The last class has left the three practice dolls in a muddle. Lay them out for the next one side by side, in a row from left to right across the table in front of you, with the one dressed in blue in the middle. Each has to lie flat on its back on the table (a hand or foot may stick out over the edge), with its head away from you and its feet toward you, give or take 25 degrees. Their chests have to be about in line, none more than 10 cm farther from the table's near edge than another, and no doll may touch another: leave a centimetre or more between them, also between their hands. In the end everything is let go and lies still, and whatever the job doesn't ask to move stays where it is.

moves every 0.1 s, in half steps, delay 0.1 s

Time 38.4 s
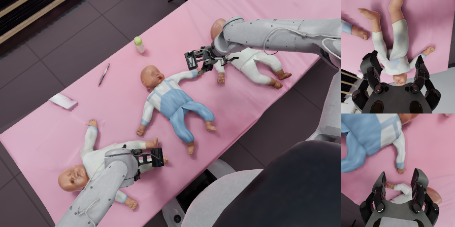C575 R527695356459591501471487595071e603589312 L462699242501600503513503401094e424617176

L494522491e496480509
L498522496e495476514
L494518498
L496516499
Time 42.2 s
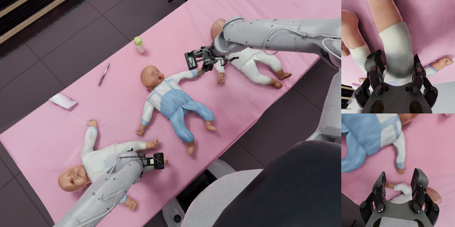C575 R527695356459591501471487595071e603589312 L462724241500600502510502401076e426618185

L500502497500500500460
L500500497498500499460
hold
hold
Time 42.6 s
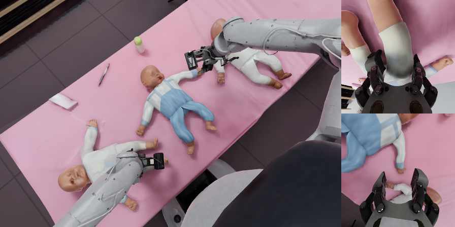C575 R527695356459591501471487595071e603589312 L462724241501600502510502401075e425617185

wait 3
L495492487500508500490
L490482476502514501490
L480482466502524501490
L472488463503530500490
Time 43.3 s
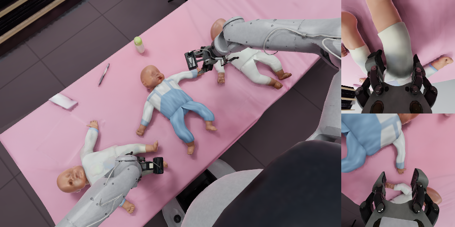C575 R527695356459591501471487595071e603589312 L460722235502600501500501400074e424614181

L462494456503532502490e488460465
L462496453503534502460e490454469
L457494453502536501460
L455494456502536501460
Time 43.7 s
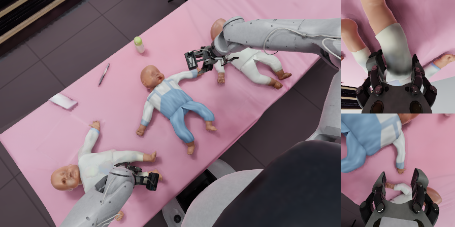C575 R527695356459591501471487595071e603589312 L453722225502600501475502403071e422608173

L454494458502536501460
L453494459502536501490e497448480
L447494460503534502490e499444487
L441492458502536504490
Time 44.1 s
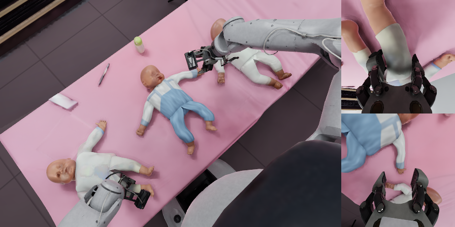C575 R527695356459591501471487595071e603589312 L444722215503600501452502412070e421600167

L437492461502536504490
L435494464503534502490
L454496482503520502490
L452494485502520504490
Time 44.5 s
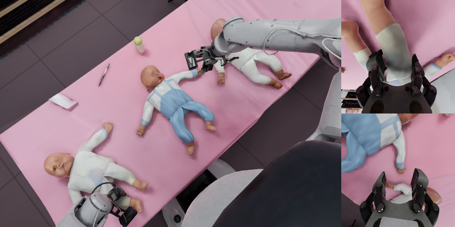C575 R527695356459591501471487595071e603589312 L434722206503600500435502424069e422593163

L441494480500530503490
L452496485500522503490
L449496486503522502490
L444496485503528502490
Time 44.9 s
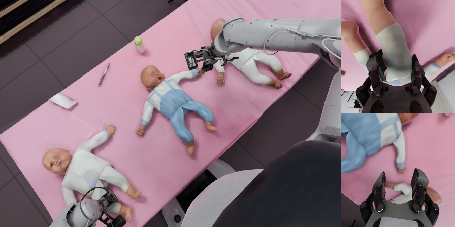C575 R527695356459591501471487595071e603589312 L425722201503600500423502437069e422590162

L451494490502522504490
L458494497500518503490
L461496497502518501490
L462496498502516501490
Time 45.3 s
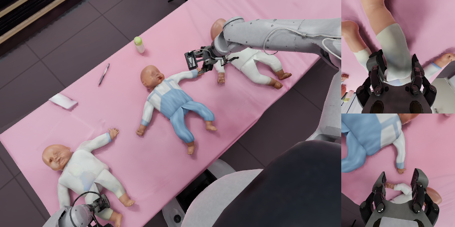C575 R527695356459591501471487595071e603589312 L417722198503600500415502448069e423588161

L470496498502514501490
L476496503503510502490
L482498505503508502490
L482498505502508501490
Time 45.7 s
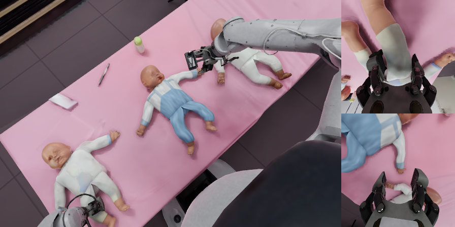C575 R527695356459591501471487595071e603589312 L413722197503600500412503453069e423587162

L481500506500510503490e499492522
L482500505500510503490e500492524
L484500501502510501490
L489500502500506500490
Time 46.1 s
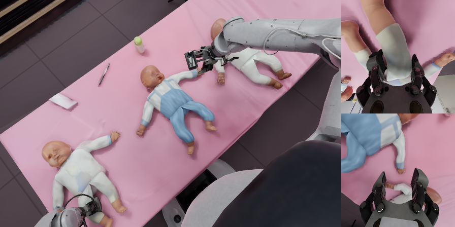C575 R527695356459591501471487595071e603589312 L410722196503600500409502458069e423587164

L492500504
L497498505
L497498505
L497498505
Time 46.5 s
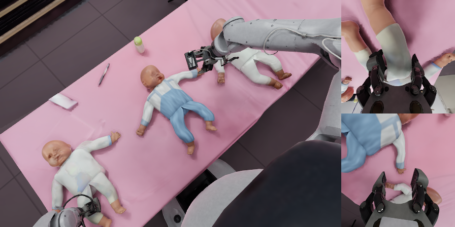C575 R527695356459591501471487595071e603589312 L409722196503600499409502459068e423587165

L497498505
L498498503
L499500504
L499500504
hold
L500498503502502501527
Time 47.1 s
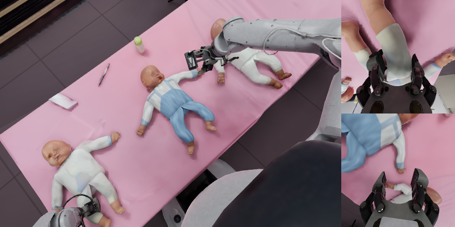C575 R527695356459591501471487595071e603589312 L409722196502600499409502459068e423587165

L500500503502502501527
L503500502501500498523
L505502496500498497506
hold
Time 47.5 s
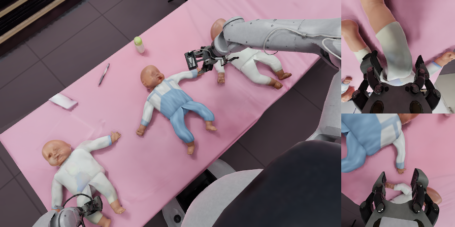C575 R527695356459591501471487595071e603589312 L409722197502600500409502460094e423587164

hold
hold
L501476498
L500452500
L495426504
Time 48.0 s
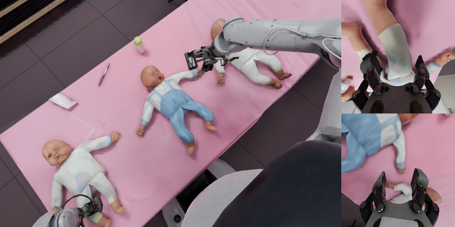C575 R527695356459591501471487595071e603589312 L409718196503600500409503459094e424583162

L495410504e523430475
L497404505e529424479
L496404502
L496422502
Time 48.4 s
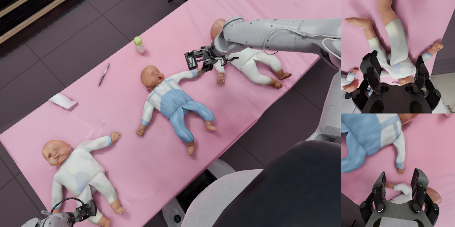C575 R527695356459591501471487595071e603589312 L409700197503600500409503459094e428572157

L496440502
L497468500
L499490502e507486507
Le502492511
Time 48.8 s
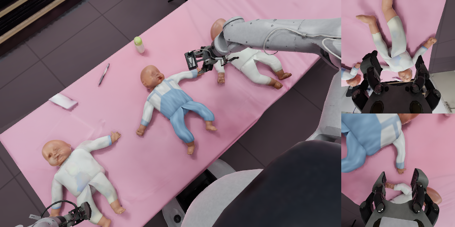C575 R527695356459591501471487595071e603589312 L409693197502600501409502459094e431566155

hold
hold
hold
hold
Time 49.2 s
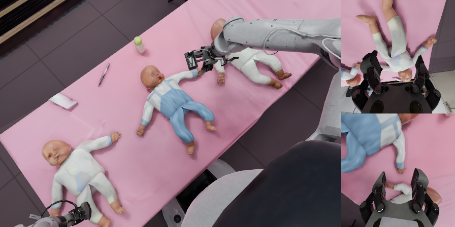C575 R527695356459591501471487595071e603589312 L409693197502600500409502459094e432565156

hold
hold
hold
hold
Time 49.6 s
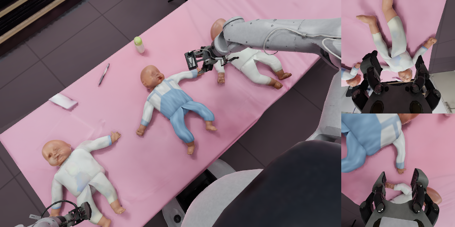C575 R527695356459591501471487595071e603589312 L409693197502600500409502459094e432565156

hold
hold
hold
hold
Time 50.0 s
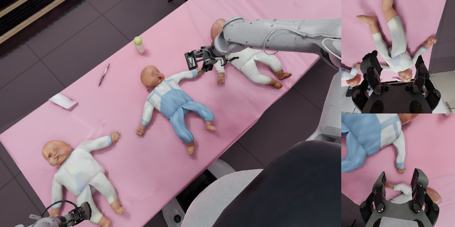C575 R527695356459591501471487595071e603589312 L409693197502600500409502459094e432565156

hold
hold
hold
hold
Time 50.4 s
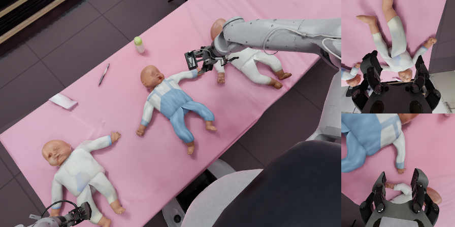C575 R527695356459591501471487595071e603589312 L409693197502600500409502459094e432565156

done
